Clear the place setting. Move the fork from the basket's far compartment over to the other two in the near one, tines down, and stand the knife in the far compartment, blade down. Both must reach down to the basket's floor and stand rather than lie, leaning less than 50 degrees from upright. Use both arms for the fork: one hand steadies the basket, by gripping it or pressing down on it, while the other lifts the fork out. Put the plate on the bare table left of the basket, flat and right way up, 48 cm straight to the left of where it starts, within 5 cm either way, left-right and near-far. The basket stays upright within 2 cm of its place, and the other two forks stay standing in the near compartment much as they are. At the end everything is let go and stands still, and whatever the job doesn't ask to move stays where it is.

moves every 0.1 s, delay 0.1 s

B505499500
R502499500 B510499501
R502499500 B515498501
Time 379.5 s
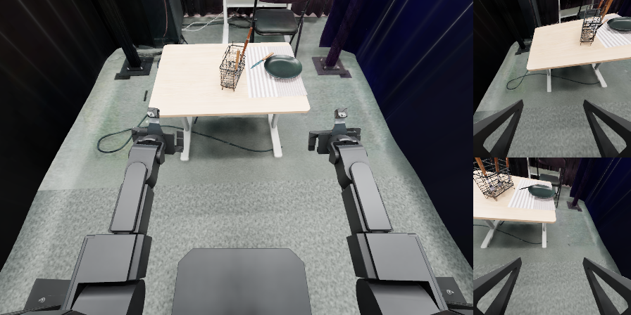C560 R575630353510553585599485498099e581607236 L438630352491554584599514501100e433607234

B519497500
R502499500 B520496500
B521496501
B521496501
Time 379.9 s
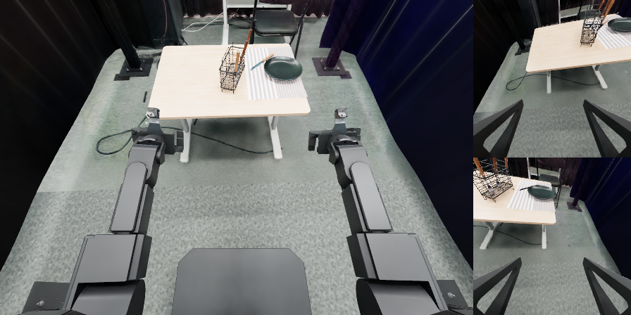C560 R572631351510553584599485497099e577608233 L435631350492554584599514501100e430609232

B521496501
B521496501
B521496501
B521496501
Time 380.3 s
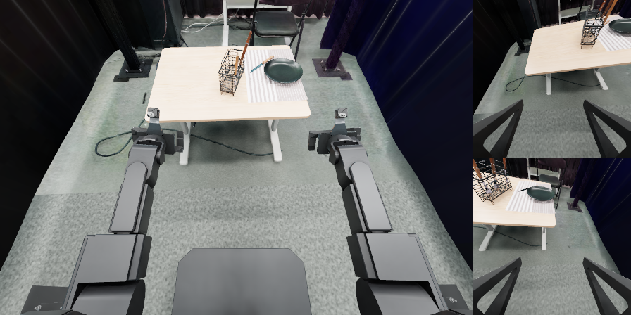C560 R574629352511553584599485497099e579606234 L437629352492554584599514501100e431607234

B520496501
B520497501
B520497501
B521497501
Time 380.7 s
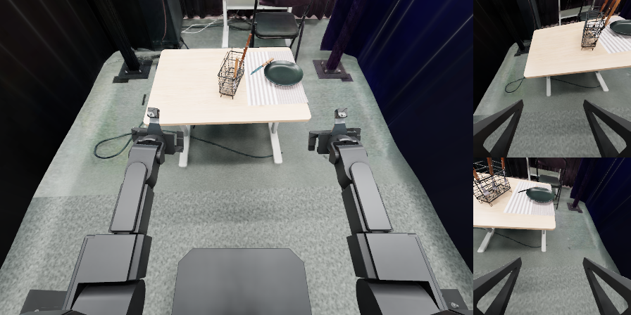C560 R575630348511553584599485497099e579607230 L438630348492554584599514500100e432607230

B521496501
B521496501
B521496501
B521496501
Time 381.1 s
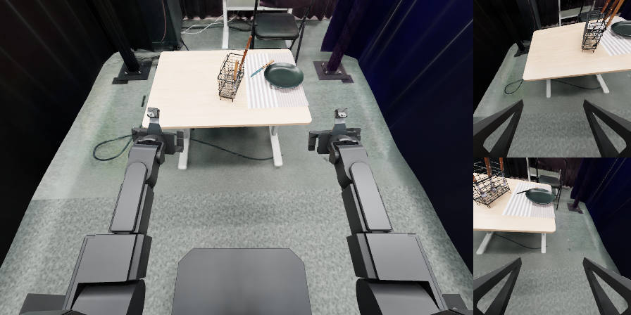C560 R577632349511553584599485497099e581609231 L440632349492554584599514500100e434609231

B521496501
B521496501
B521496500
B521496501
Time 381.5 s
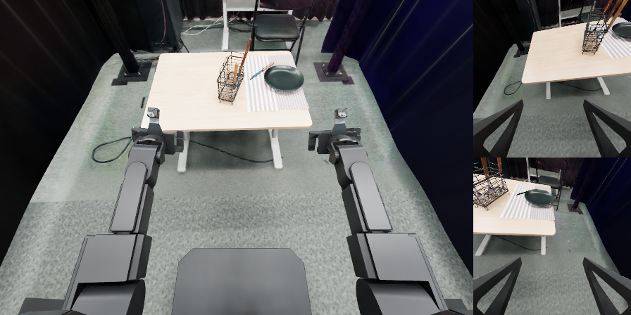C559 R580628354510553584599485497099e584605236 L443628353492554584599514501100e437606235

B520496501
B520496501
B520496501
B521496501
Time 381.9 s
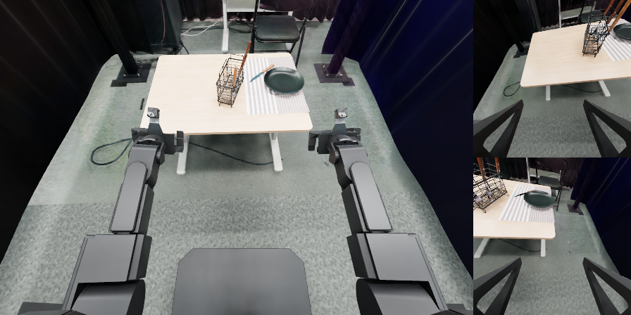C559 R576630352511553584599485496099e579606234 L439629353493554584599514499100e432607235

B521496501
B521496501
B521496501
B521496501
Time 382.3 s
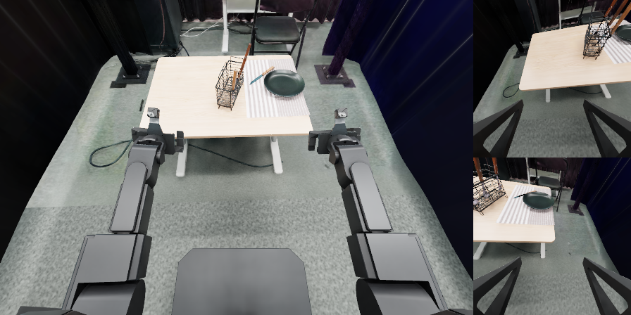C560 R575628355511553584599485497099e579605237 L438628355492554584599514500100e432606237

B521496501
B521496501
B521496501
B520497501
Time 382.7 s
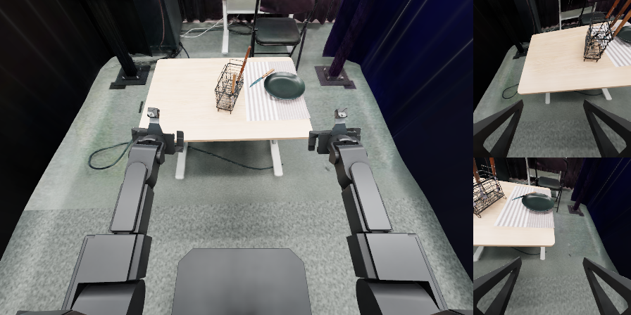C561 R579628356510553585599485498099e584605238 L442628354491554584599514502100e437606236

B520497501
B520497501
B520496501
B521496501
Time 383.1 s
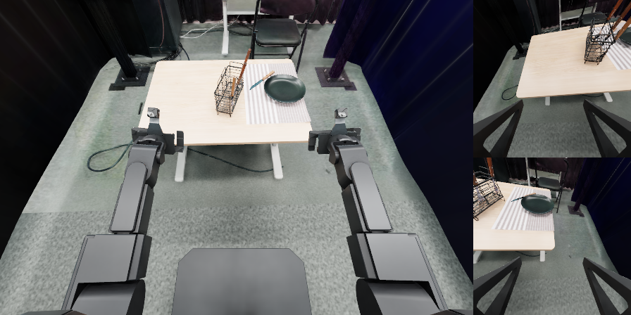C559 R578629352511553584599485496099e581606234 L441629353493554584599514500100e434606235

B521496501
B521496501
B521496501
B521496501
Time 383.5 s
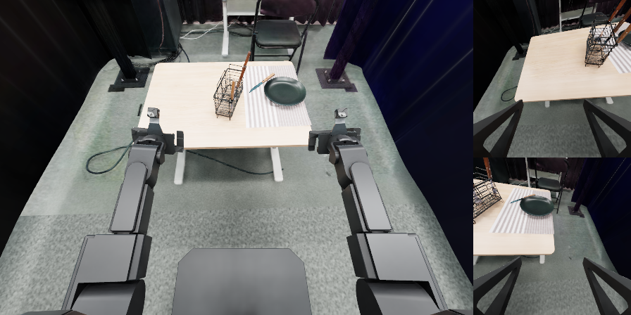C560 R570629351510553584599485498099e575605233 L432628350492554584599514501100e427606232

B521496501
B521496501
B521496501
B521496500
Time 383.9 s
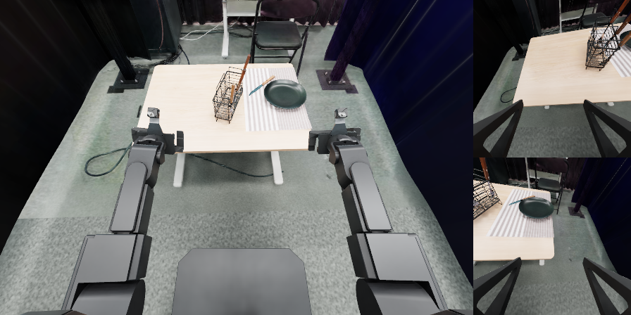C560 R578630353510553584599485497099e583607235 L441630352492554584599514501100e435608234

B520496501
B520496501
B520496501
B521496501
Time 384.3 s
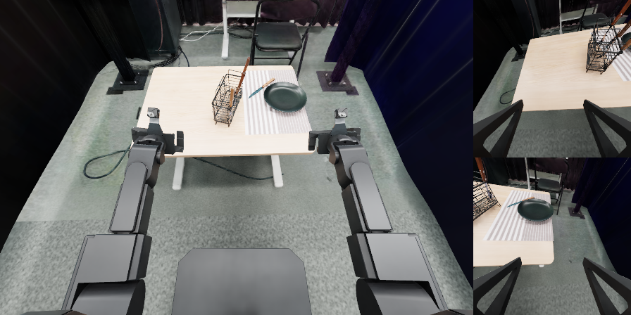C560 R575631351510553584599485498099e580607233 L438630350492554584599514501100e433608232

B521496501
B521496501
B521496501
B521496501
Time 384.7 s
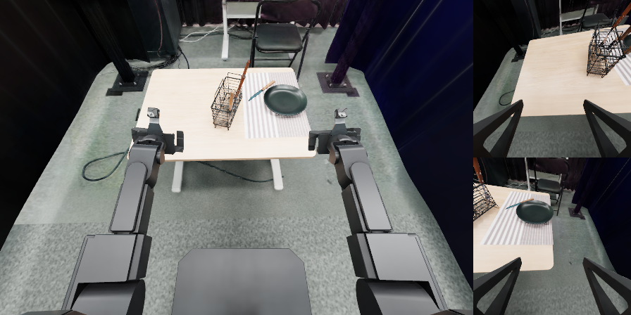C560 R577632352511553584599485497099e581608234 L440631351492554584599514500100e434609233

B521496501
B521496501
B521496501
B520497501
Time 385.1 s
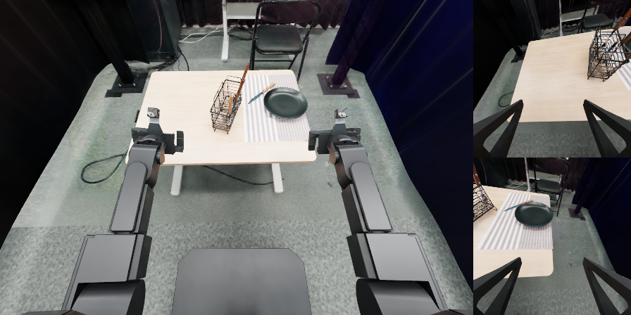C559 R577629356510553584599485498099e582605238 L440628355492554584599514501100e435606237

B520497501
B520497501
B520496501
B521496501
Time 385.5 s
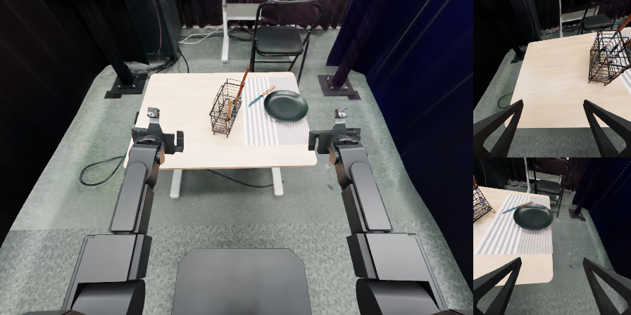C560 R576633352510553585599485498099e582610234 L439633350491554584599514502100e435611232

B521496501
B521496501
B521496501
B521496501
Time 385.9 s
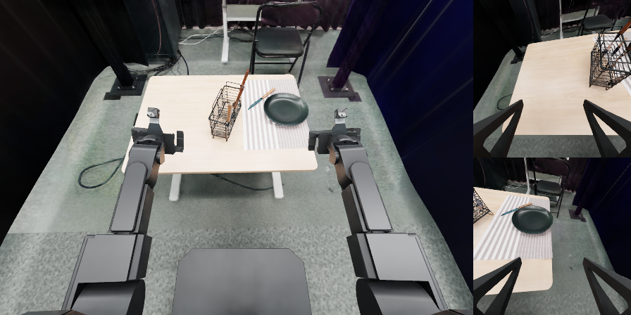C561 R576630349512553584599485496099e580606231 L439629350493554584599514499100e432607232

B521496501
B521496501
B521496501
B520496501
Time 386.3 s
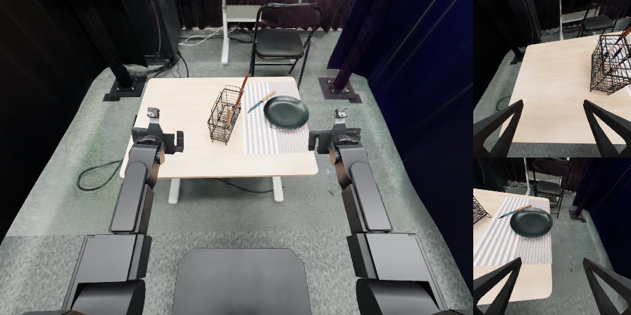C560 R576629354511553584599485497099e580606236 L438629354492554584599514500100e433606236

B520496501
B520496501
B521496501
B521496501
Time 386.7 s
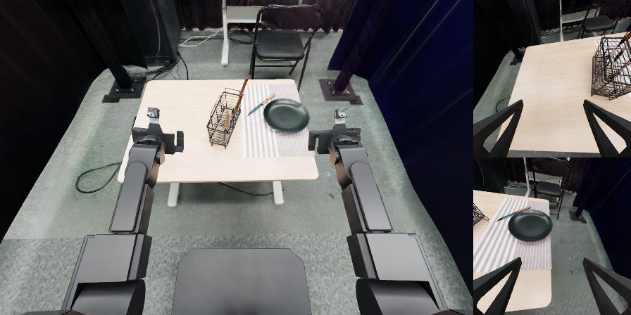C560 R579629353511553584599485497099e583606235 L441629352492554584599514500100e435607235

B521496500
B521496501
B521496501
B521496501
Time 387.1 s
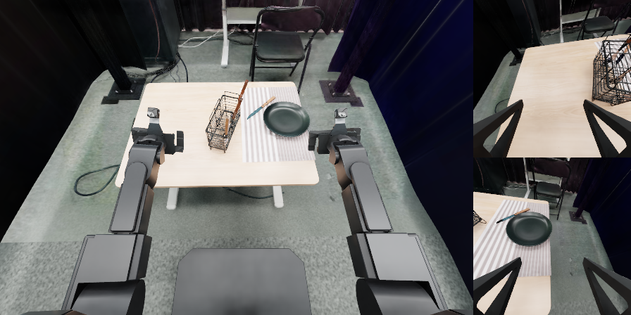C560 R577628352510553584599485497099e581604234 L440627351492554584599514501100e434605233

B521496501
B521496501
B520496501
B520496501
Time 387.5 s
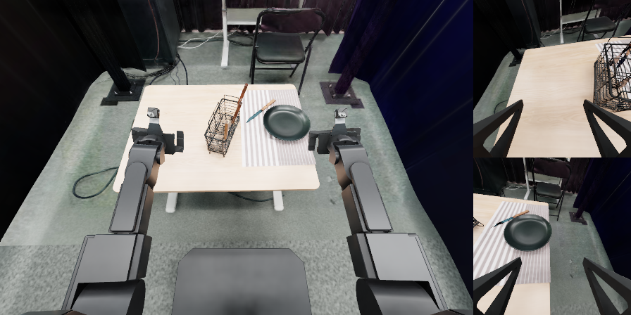C560 R576628351510553584599485497099e581604233 L439627350492554584599514501100e434605232

B520496501
B521497501
B521497501
B521497501
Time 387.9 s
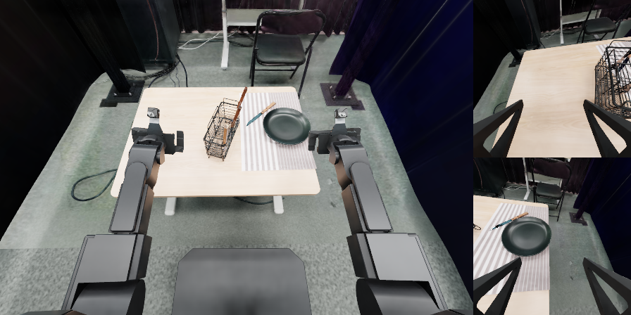C560 R577632355510553584599485498099e582608237 L440631354492554584599514501100e435609236

B521496501
B521496501
B521496501
B521496501
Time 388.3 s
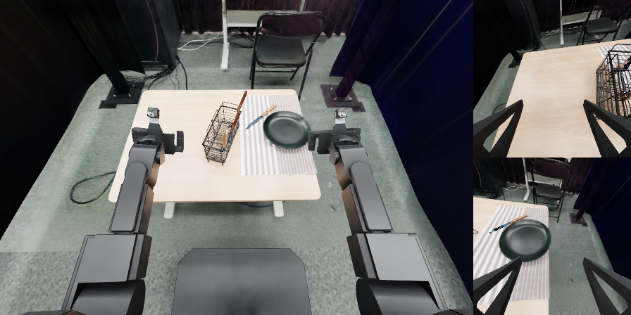C560 R576629353510553584599485497099e581605235 L439628353492554584599514501100e433606235

B521496501
B521496501
B520496501
B520496501
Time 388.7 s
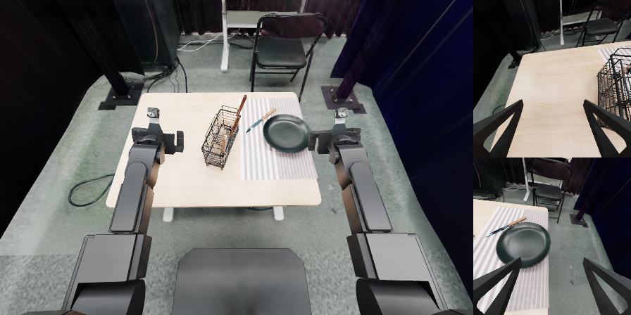C560 R577633353510553584599485497099e582609235 L440632352492554584599514501100e435610234

B520496501
B521496501
B521496501
B521496501
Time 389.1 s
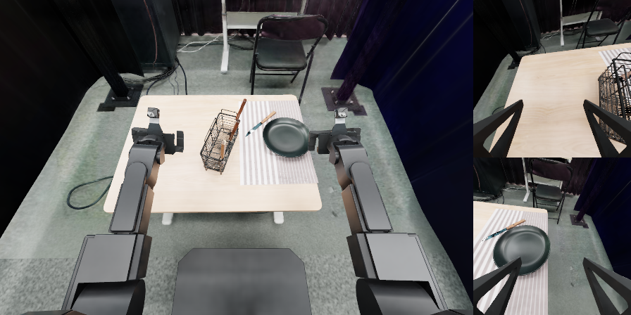C561 R575627352510553585599485498099e581604234 L438627350491554584599514502100e433605232

B521496501
B521496501
B521496501
B521496501
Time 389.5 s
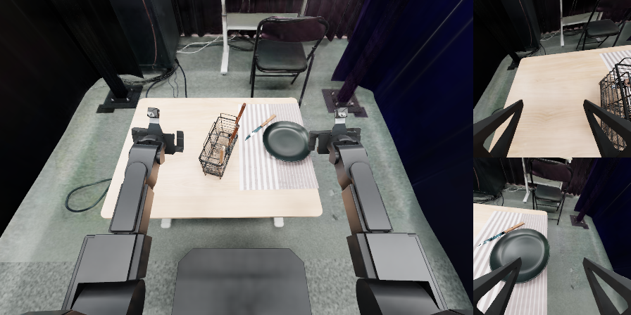C560 R581629351511553584599485496099e585606233 L444629351493554584599514500100e437606234

B520496501
B520496501
B520496501
B521496501
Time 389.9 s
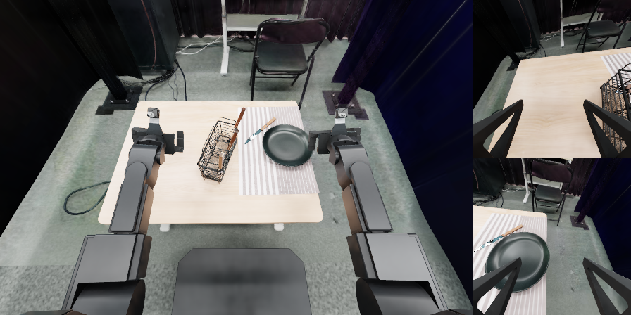C561 R576632350510553585599485498099e581608232 L439631348492554584599514501100e434609231

B521496501
B521496501
B521496501
B521496500
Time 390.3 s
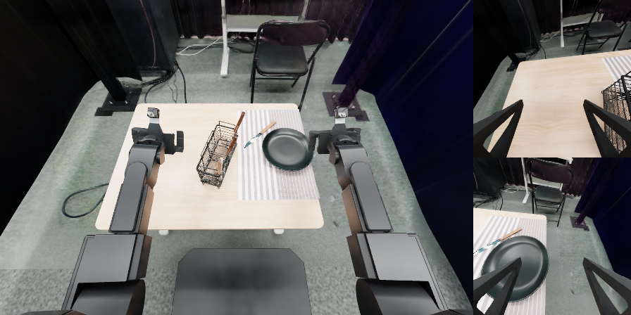C560 R577631354509553585599485498099e583607237 L440630352491554584599514502100e435608234

B521496500
B521496501
B521496501
B520496501
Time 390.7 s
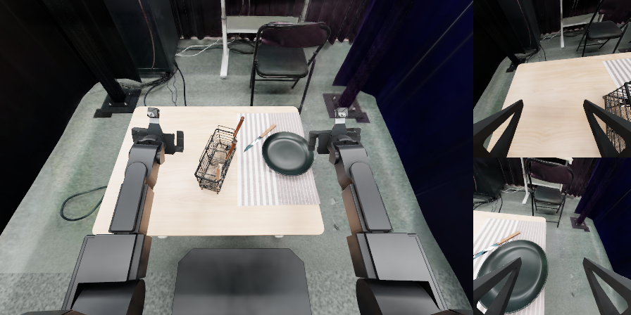C560 R579629353510553585599485498099e585606235 L442629351491554584599514502100e438606233

B520496501
B520497501
B520497501
B521497501
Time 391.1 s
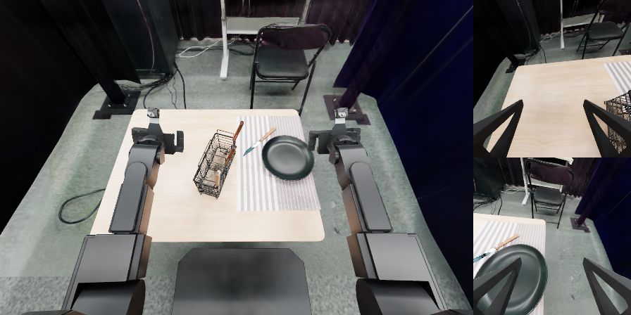C560 R582628354512553584599485496099e585604236 L445627355493554584599514499100e438605238

B521496501
B521496501
B516497501
B511497500
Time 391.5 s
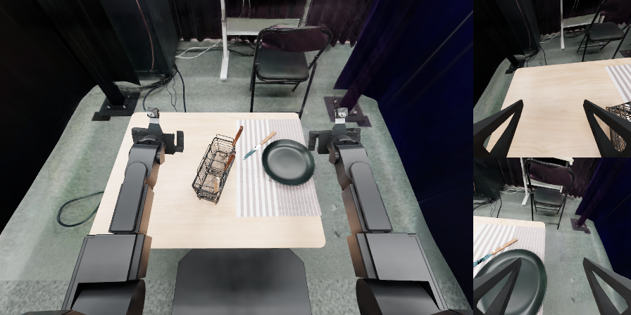C561 R578631349510553584599485497099e583607231 L441630348492554584599514501100e435608230

B506498500
hold
hold
hold
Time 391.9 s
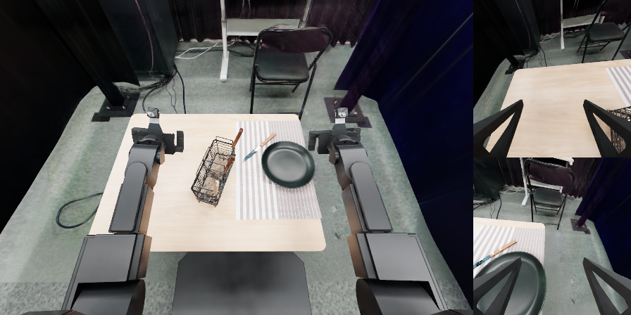C561 R577632351512553584599485496099e580608233 L440631352493554584599514499100e433609235

R503499500 L506496498500502502500
R507499500 L513492496500504504500
R513497500500500500493 L525483495501508506492
R520496500500501500493 L533479492502510507492
R522495500 L533478490502510508500
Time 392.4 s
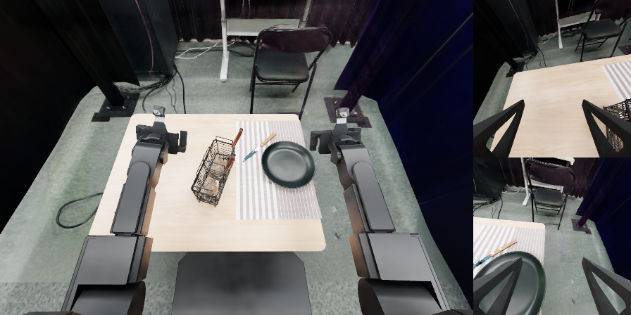C561 R580631351511553584599486496092e582608233 L447627351496553585597521492091e433609234

R520495500500501499494 L534478490502510508493
R519495500500500499494 L535477491502511508493
R521495500 L535477490502511507500
R517496500 L523483493502507505500
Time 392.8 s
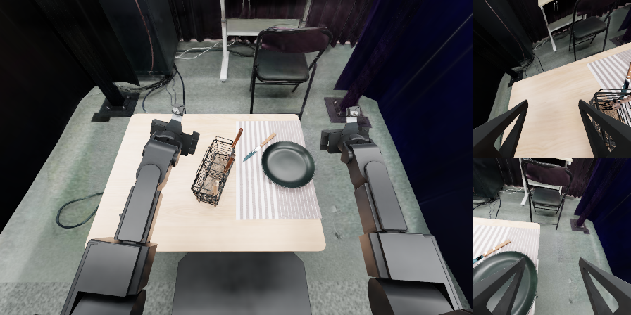C561 R586630351511553584599485497086e586606232 L460619347502552585593531479084e433609234

R516495501500501500493 L523484492501508506493
R515495501500500501493 L528484491501510508493
R521493501 L534478491503512509500
R518494501 L520484494502507506500
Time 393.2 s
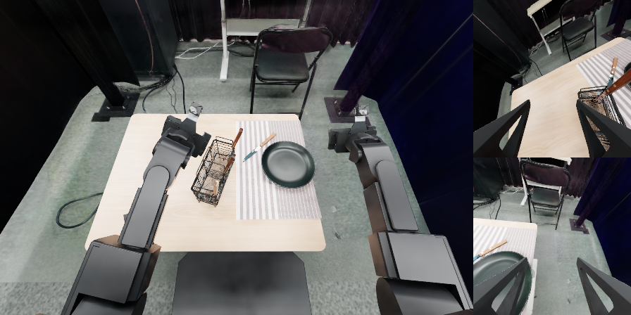C561 R592628350511553584599485497079e589605232 L472614343507553585585540467076e433609235

R516495502501501499494 L520485494502507506492
R516496502500501500494 L525484493502509509492
R522495501 L533481493503512508500
R526494501500501499494 L534482493503512509493
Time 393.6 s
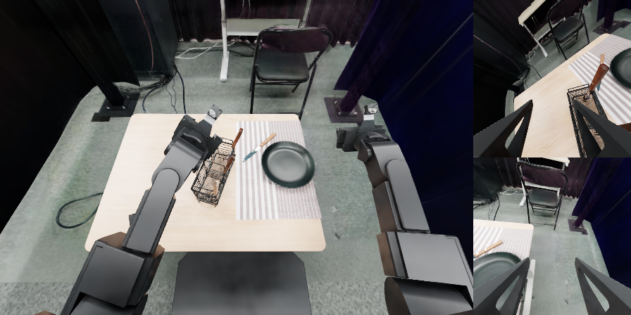C561 R596627350511552584599485496073e592604232 L480611340512553584578548459068e433609237

R525495501500501499494 L534485492503512510493
R522497501 L531487493502511508500
R522496501500501500494 L530491492502511509493
R524495501500501500493 L534493491503513510493
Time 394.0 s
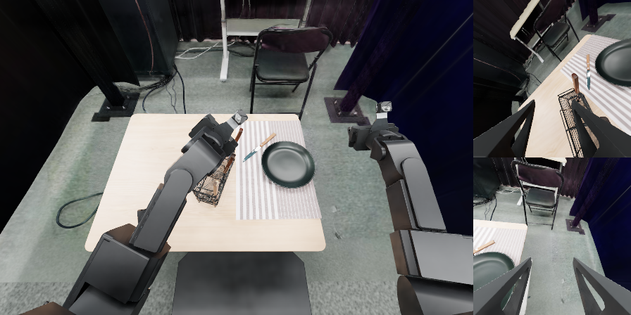C561 R603625350511553584599485497064e596602231 L492608337516554582563559449057e434608242

R523495501 L531495491502511507500
R514497502 L529499491502510507493
R505500502 L531504489502512510493
R502501501 L528505490501511508500
